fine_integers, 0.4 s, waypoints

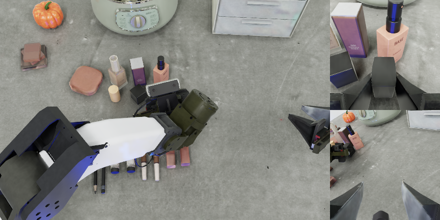R 331 -294 110, 66 64 -39, 57 -77 -31, 47. L 435 -8 27, 83 20 -52, 25 -97 2, 26. Camera 21 -10 703, 48 0 -88, -1 -100 0
33061,-29393,10995,-21668,-4769,-12560,4704,43509,-803,2677,-26263,-3545,-14838,2610

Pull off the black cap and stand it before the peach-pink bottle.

32425,-30249,11590,-21562,-5002,-12661,4828,43415,-321,2134,-26122,-3512,-14686,3728
